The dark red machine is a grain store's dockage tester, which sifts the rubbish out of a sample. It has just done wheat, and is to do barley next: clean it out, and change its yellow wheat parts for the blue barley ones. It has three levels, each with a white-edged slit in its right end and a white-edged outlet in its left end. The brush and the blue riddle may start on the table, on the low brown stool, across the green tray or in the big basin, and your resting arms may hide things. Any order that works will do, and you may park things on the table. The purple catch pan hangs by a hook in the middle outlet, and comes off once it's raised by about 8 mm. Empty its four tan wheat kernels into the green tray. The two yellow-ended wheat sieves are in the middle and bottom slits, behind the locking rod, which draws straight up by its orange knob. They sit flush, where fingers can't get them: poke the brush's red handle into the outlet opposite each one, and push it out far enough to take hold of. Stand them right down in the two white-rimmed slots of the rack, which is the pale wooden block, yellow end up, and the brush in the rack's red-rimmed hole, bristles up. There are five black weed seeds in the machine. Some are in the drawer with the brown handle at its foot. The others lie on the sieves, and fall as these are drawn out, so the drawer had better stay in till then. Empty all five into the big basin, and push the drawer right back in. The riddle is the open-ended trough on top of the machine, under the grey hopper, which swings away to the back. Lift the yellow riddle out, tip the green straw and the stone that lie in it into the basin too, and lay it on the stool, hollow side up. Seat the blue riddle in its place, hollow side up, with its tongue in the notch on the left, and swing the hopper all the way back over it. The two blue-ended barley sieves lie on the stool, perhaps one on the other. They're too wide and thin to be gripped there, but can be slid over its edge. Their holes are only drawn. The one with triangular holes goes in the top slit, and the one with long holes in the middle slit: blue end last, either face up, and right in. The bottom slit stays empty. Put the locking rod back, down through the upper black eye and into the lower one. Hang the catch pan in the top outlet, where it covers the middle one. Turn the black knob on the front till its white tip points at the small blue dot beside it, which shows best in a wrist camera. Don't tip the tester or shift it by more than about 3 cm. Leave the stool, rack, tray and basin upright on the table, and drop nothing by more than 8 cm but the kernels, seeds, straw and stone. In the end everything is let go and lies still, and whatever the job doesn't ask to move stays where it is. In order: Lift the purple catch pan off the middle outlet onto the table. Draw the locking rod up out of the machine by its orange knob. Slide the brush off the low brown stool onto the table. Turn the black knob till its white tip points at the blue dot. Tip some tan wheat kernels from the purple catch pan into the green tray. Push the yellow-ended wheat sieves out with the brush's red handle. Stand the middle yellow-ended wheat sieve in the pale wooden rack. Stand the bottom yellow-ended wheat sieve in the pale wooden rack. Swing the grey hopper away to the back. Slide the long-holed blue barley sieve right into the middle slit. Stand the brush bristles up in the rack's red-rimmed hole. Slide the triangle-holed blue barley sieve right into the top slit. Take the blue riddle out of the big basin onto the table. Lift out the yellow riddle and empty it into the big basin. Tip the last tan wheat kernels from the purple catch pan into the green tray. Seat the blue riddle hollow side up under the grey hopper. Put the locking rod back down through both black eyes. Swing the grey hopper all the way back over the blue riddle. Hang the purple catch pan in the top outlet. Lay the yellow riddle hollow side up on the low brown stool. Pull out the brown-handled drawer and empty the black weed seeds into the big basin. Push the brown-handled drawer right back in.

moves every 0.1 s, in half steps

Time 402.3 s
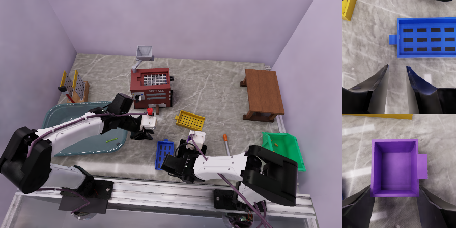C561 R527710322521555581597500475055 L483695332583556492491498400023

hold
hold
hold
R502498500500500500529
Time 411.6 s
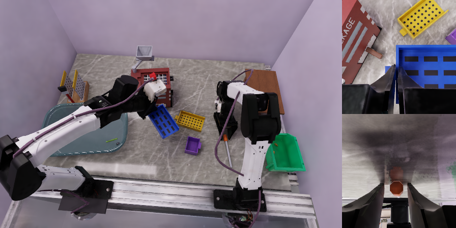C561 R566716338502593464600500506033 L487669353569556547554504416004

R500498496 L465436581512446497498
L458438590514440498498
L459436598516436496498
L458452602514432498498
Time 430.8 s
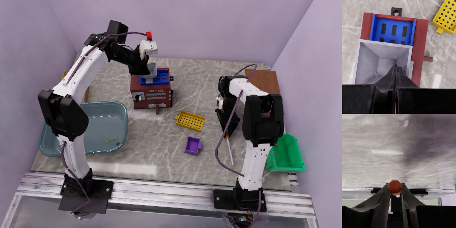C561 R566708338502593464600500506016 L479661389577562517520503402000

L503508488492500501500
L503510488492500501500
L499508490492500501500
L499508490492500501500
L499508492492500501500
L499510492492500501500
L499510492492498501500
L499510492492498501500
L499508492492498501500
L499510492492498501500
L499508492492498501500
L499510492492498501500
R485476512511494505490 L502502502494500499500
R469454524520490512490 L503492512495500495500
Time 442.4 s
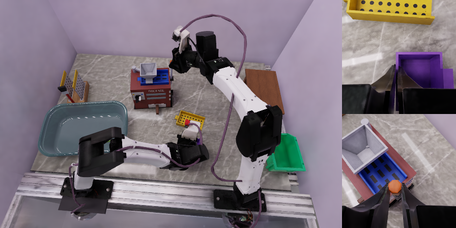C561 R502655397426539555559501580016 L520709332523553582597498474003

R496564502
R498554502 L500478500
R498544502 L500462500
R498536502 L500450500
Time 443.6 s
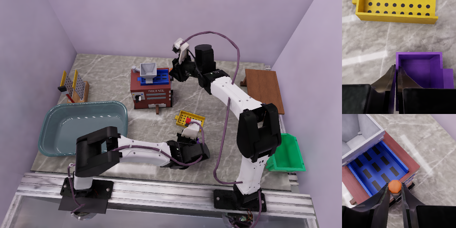C561 R502665397425536556559499580016 L519705332521555581597502474003

R498552502494500497490 L512464503503500490498
R498550502492500497490 L506484501
R498548502492500497490
R498544502492500497490 L500508500
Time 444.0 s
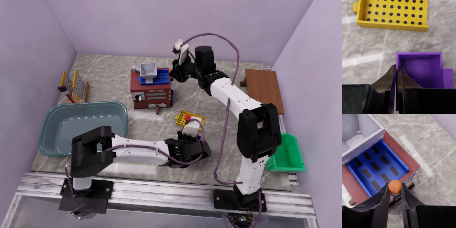C561 R502666397425536556559499580015 L520700332523553582597498474003

R498544502492500497490 L500508500
R498544502491500495490 L500508500
R498544502491500495490 L500508500
R498542502491500495490 L500508500
R498540502492500497490 L500508500
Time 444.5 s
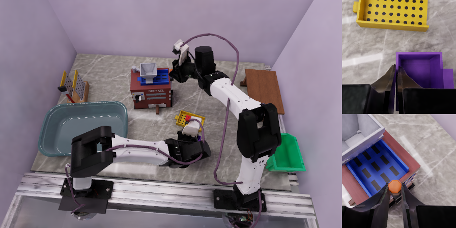C561 R502667397425536556559499580016 L520700332523553582597498474003

R498538502492500497490 L500508500
R498526500494500497490 L500508500
R500514498 L500506500
L500508500
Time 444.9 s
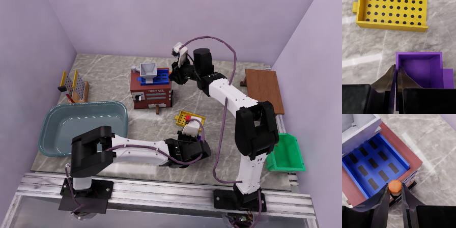C561 R502671397425538555559501581016 L520700332523553582596497474003

L498508500
L498508500
L498508500
L498506498
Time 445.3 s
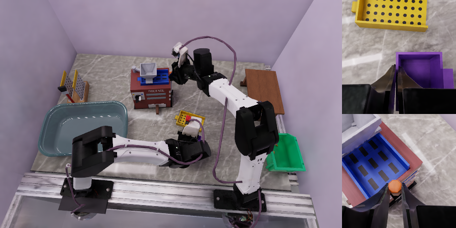C561 R502671397425538555559501581016 L521701332523553582597498474003

L498504498
L498500500
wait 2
R500502498498500498524 L470490506500498502498
R500502498498500498524 L441480513
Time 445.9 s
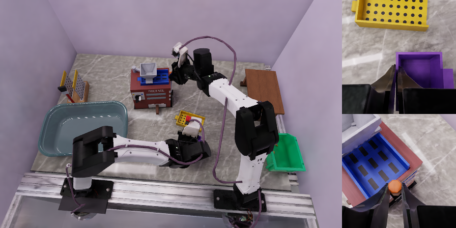C561 R502671397426539555560501580026 L520702332523553581597499474003

R502502498498500498523 L416472520500496504498
R496494498 L422460521
R496496498 L431444526502496496498
R496496498 L428448523
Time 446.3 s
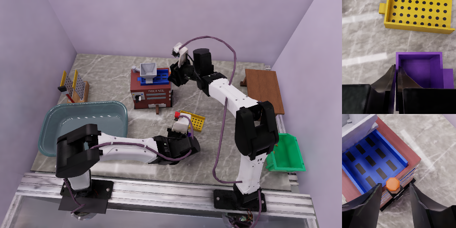C561 R503672397427540556561501579039 L509698335519553583597500477003

R496494498 L412458521500498502498
R496496498 L425466517
R496496498 L429466517
R496496498 L425470513498502502498
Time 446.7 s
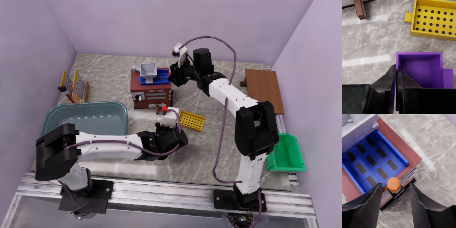C561 R502672397427540555560501580039 L497693339516552584598501481003

R496496500 L411472515497502504498
R496496500 L429472513
R517482488 L429470513496504502498
R538470477 L425476509495506507498
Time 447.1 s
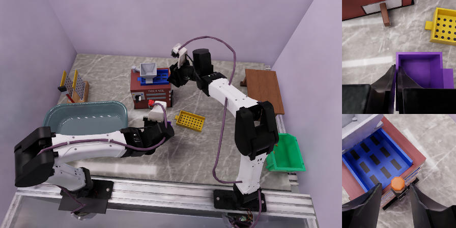C561 R502672396425541553559502581039 L486688342514550585599500483003

R556458465504500500500 L411480511493504509498
R560454465 L424484507493504507498
R565472458504498498500 L424484507495506507498
R561490454505494495500 L424486505493508509498
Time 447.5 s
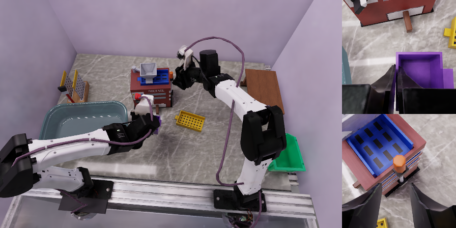C561 R509672391426543551558504581039 L475683346512550586599501486003

R560510444505490495500 L412488507493506509498
R545500454508490497500 L428486505493506507498
R543496457510488497500 L432486504493508507498
R545492456512488497500 L430490504493510509498
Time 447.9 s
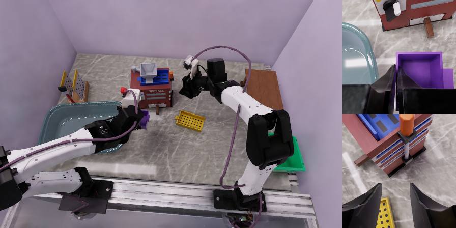C561 R515679383425548545554505584039 L463678349509550586599502489003

R552502449512486497500 L419492510491508509498
R543496457512488497500 L434494504493510507498
R543498459512488497500 L441492513493510507498
R545502456512486497500 L446496519493512507498
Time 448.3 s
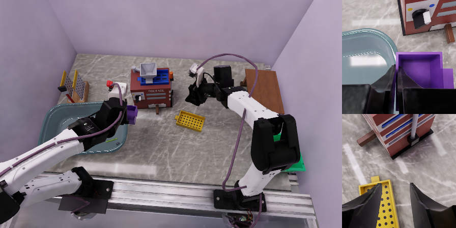C561 R522684376424551540549505587039 L451675353505550586600505491003

R550512446509484495500 L435496530493512507498
R541506455510486497500 L451492524494512503498
R541508455510486497500 L466488536498516500498
R543510453510486497500 L480486553500516500498
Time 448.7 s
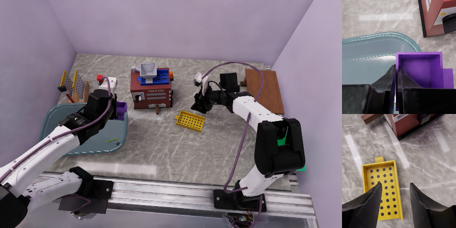C561 R528689369424554535544504590039 L440676357501554584599509494003

R550518444507484495500 L477482573502514498498
R539510453508486497500 L488476570506514497498
R539512453507486495500 L504470580511516495498
R540516451507486495500 L515466589513516492498
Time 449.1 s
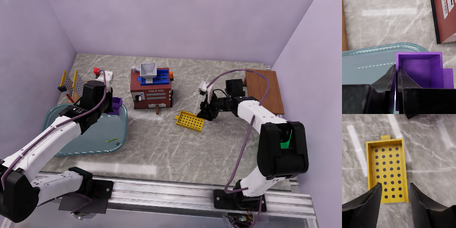C561 R534695362424558530539504592039 L434678366499558582599511493003

R547524442507484495500 L515468607513514492498
R538516449506486497500 L511470593513512492498
R522502467508490499500 L513472591515512494498
R510486483508494501500 L513472589515512494498
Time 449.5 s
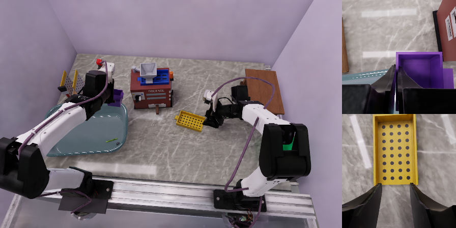C561 R540700356424560525535504594039 L434680378500558581599511493003

R501480492510496503500 L514472597515510494498
R499480492509496505500 L511474589515510494498
R499480494509498505500 L513480571515510494498
R499482494507498505500 L513484557515510494498
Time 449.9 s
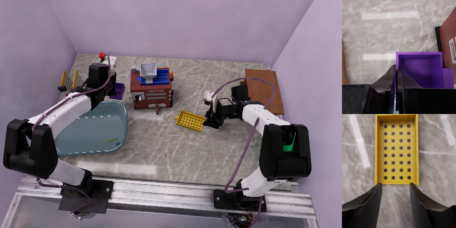C561 R540699355424560525533503594039 L433683387499558582599511493003

R500482496506500503500 L514484549515510492498
R502486500 L513484545513510492498
R502496500 L513480543513510492498
L513476541515508494498
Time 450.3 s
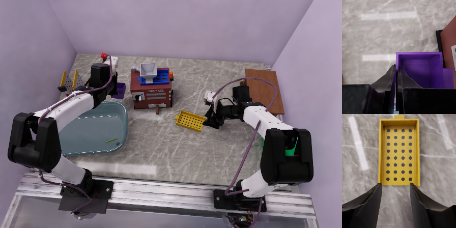C561 R539697355423558526532501595039 L434686391500558581599511492003

R500504502 L513476539515508494498
R500502504 L513478539513508494498
R500502504 L510480537513508494498
R500502504 L510476533513508494498
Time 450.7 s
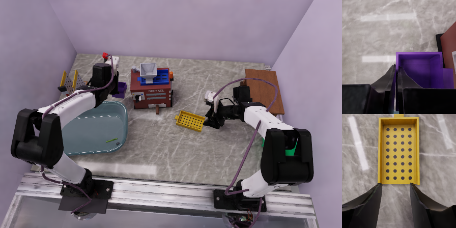C561 R540697355423558526533501595039 L434688393500557582599511492003

R500502504 L510470529513508494498
L509466525513508494498
L509468523511508495498
L509468523511508495498
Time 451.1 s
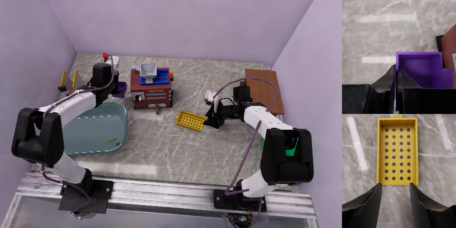C561 R540697355423558527533500594039 L434688393500557582599511492003

L509468523511508495498
L509470521511508495498
L508478513507506495498
L507490505504504498498
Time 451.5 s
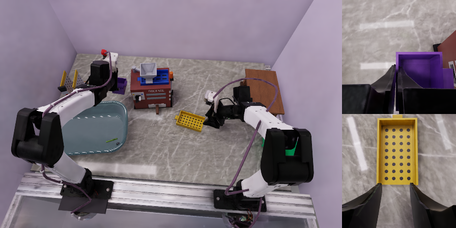C561 R540697355423558527533500594039 L435684396503553585599509490003

L504496500
hold
hold
hold
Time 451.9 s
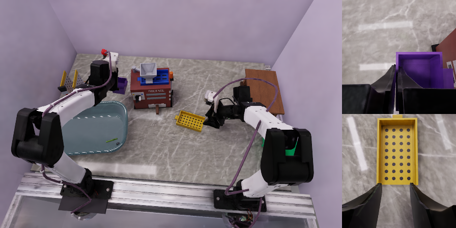C561 R540697355423558527533500594039 L435684396504553585599509490003

R500502500498500500540 L504492498502500516498
R500502500498500500540 L510484497504500532498
R500502500498500500535 L512476497505500546498
R500500500500500500509 L514474496507498556498
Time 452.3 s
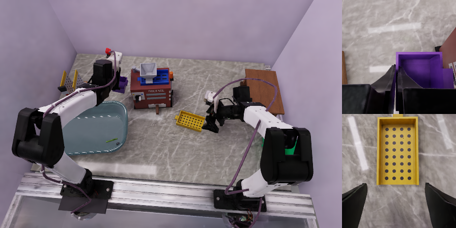C561 R540698355423558526533501594082 L437681397500550587597520488003

R483508524506504501505 L503486494503496544498
R467520546512508501500 L489498493500494530498
R460526553514510502500 L481508494496492519498
R453546530506506499500 L485510496497492512498
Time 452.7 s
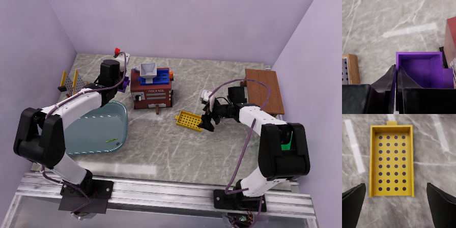C561 R535701359423557529534499594085 L438678397494548588594533488003

R453556510498502498500 L489510495497494508498
R455554497494498497500 L493512495497494506498
R469540496 L500512496497496504498
R488520499 L506510497
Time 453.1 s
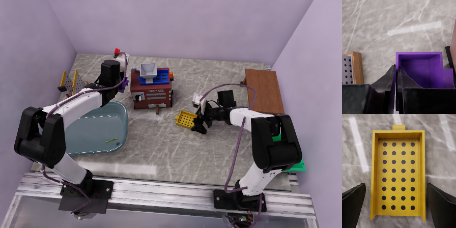C561 R529708358423558525532502595085 L436679397490548587593536491003

R490508513504506500500 L512506497
R483510524506506499500 L518502498
R476518517 L522502497
R473526507500500498500 L522502495
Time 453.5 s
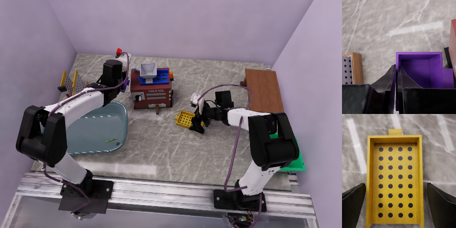C561 R526710360423558526533501594085 L438679397490547588593537491003

R482518502 L520506496
R490510503 L519506494
R497502506 L515506494
R499500506 L511506493
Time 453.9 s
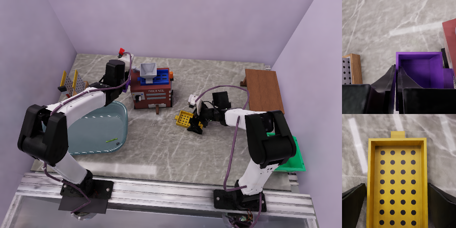C561 R525712360423558525532502595085 L440679397490547588592538490003

R498500504 L507502493
R498500504 L507498495
L507492495
L507488495
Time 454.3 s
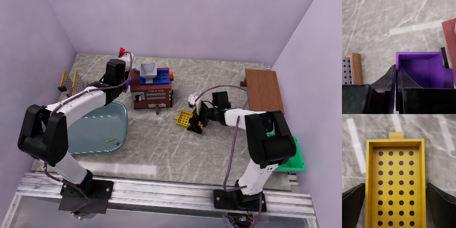C561 R525712361423558526533501594085 L440679397489548587592538490003

L508490497
L508492497
L506496501501498492498
L504502503501498488498
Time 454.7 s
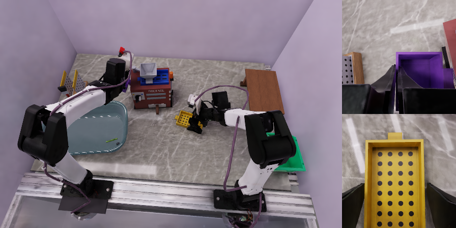C561 R525712361423558527533501594085 L440678397489549587592538491003

L505506507500496484498
L507510509500496480498
L513514507499496474498
L514516502500494470498
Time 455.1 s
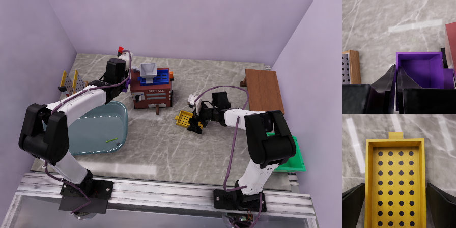C561 R525712361423558526533501594085 L439679397488549586594534494003

L516516498500492466498
L516516496502490464498
L517518494501490462498
L519522492501490462498
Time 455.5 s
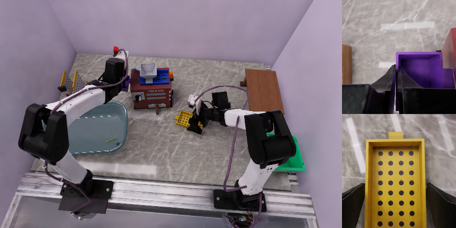C561 R525712361423558526533501594085 L439680397487550586597524501003

L521526487501490462498
L522528485499490462498
L522530485500494466498
L520528485500500470498
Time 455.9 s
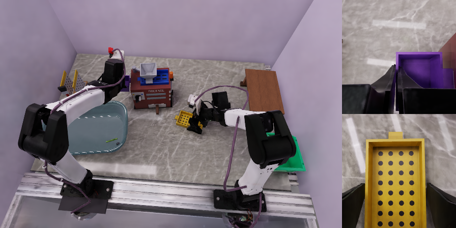C561 R525712361423558526533501594085 L439682397486551585599513508003

L523528487501502472498
L523526487501506474498
L523518487499506478498
L523514489500508482498
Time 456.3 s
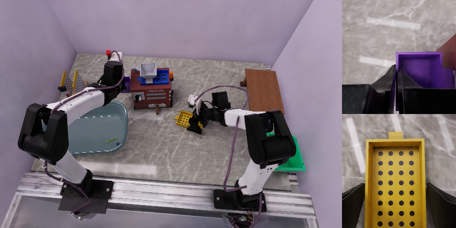C561 R525712361423558526533501594085 L439684396487551585599508510003

L524516485500510484498
L524520481500510486498
L524518483500510486498
L522518481500510486498
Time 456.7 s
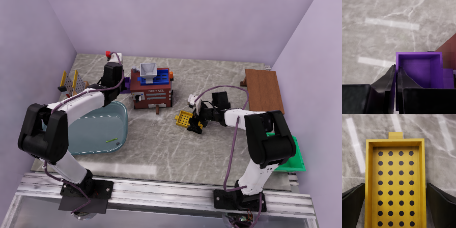C561 R525712361423558526533501594085 L439685396488551585599507510003

L521522477498510486498
L518522482498508486498
L514524486497508488498
L514524486495510489498
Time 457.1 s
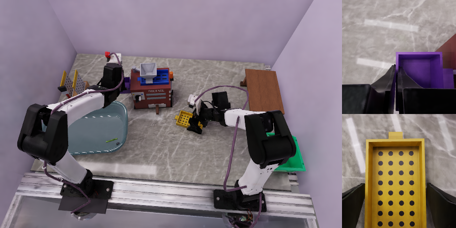C561 R525712361423558526533501594085 L439685396488549586599506510003

L514524486495510489498
L516524486495510489498
L518524486495510491498
L518524486495510491498
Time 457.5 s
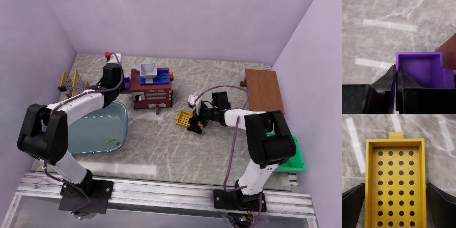C561 R525712361423558526533501594085 L439686396490550586599504509003

L516522486495508491498
L513512490497506492498
L512500497499504494498
L512494501502504496498
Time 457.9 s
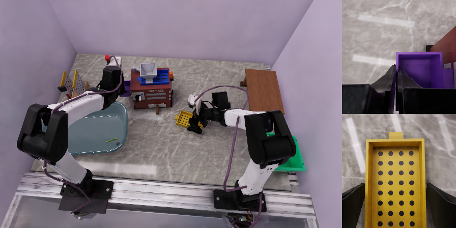C561 R525712361423558526533501594085 L439689394492552585600503508003

L510492501
L510492501
L510492501
L510492501
L510492501
L510492501
L510494501
L510492501
R500500500500500500460 L512488501
R500500500500500500460 L514484500
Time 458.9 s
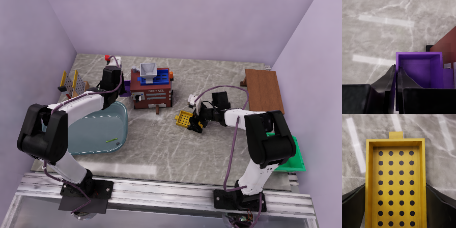C561 R525712361423559526533501594074 L439689394492552585600503508003

R500500500500500500460 L514480500
R500500500500500500460 L514474500
R500500500500500500460 L514474500
R500500500500500500460 L516472502
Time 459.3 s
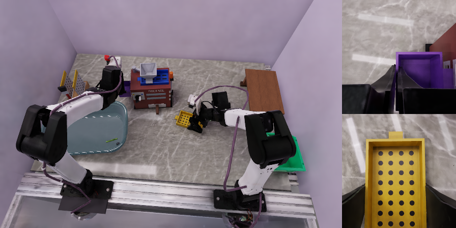C561 R525712361423559526533501594074 L439689394492553584600502508003

R506470503500504500490 L517472504
R511440505 L517470504
R515424506500506500490 L517470504
R531408522504514502490 L515470508
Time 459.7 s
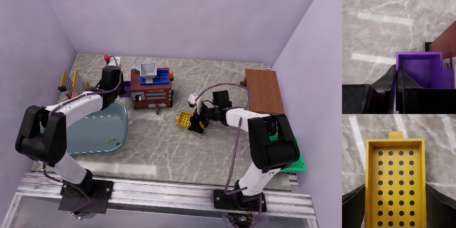C561 R525707358424559525533503594074 L440689393493554584600502508003

R549404536506520501490 L514470512
R563408539504526502490 L512468515506502499498
R554428534502522500490 L512468517506502499498
R554432532502524500490 L514468514506502499498
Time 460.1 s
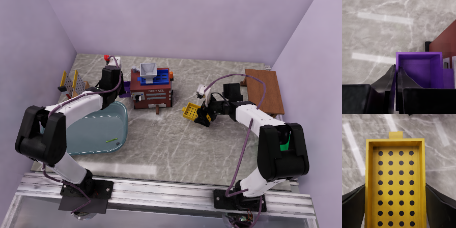C561 R533696362426558533542502591074 L440689393493554584600502508003

R558434533502526498490 L516466514506502499498
R571426538502530498490 L518466514508502499498
R563432539506526499490 L518466514508502499498
R570434542506528499490 L516466514508502499498
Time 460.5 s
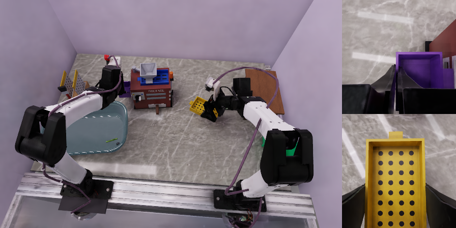C561 R541689365430559541552503585074 L440689393493555583600502507003

R573442538504530500490 L516466514508502499498
R581440541504534498490 L516466514508502499498
R569444538506528497490 L516466514508502499498
R575444541508530497490 L516468514508502499498
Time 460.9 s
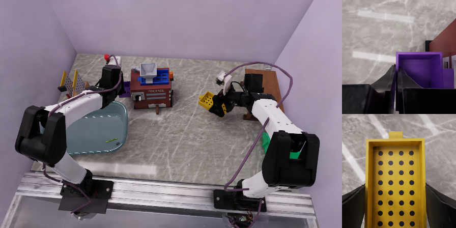C561 R551685368436559549563504578074 L440688392492556583600502507003

R580446543508532497490 L516470514510502499498
R590446546506536497490 L516470516512502497498
R575452541508530497490 L516470516512502497498
R582452543508532497490 L516470516512502497498
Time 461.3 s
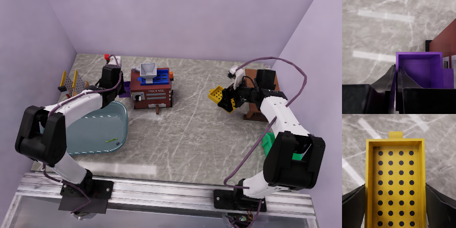C561 R562680372443559557573503568074 L440688392492556583600503507003

R584456542506534497490 L516470516512502497498
R592452547506538497490 L516470516512502497498
R578458545506532497490 L516470516512502497498
R584464544506534497490 L516470516512502497498
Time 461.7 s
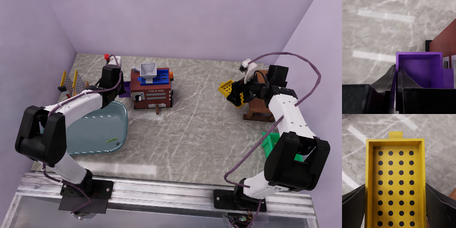C561 R572675376452558566582502558074 L440688392492556583600503507003

R588472544502534498490 L516470516512502497498
R599472549502538498490 L516470516512502497498
R584474544502532498490 L516470514512502497498
R590478544502534498490 L516470516512502497498
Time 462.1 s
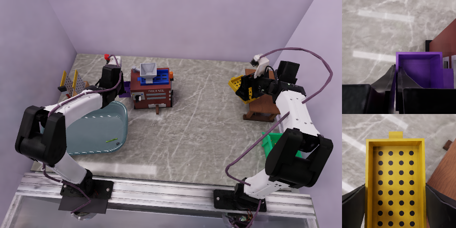C561 R583672379462559572589502546074 L440688392492556583600503507003

R592484543502536498490 L516470516512502497498
R603484550502540498490 L516470516512502497498
R586486542503532496490 L516470516512502497498
R592494543505534495490 L516470516512502497498
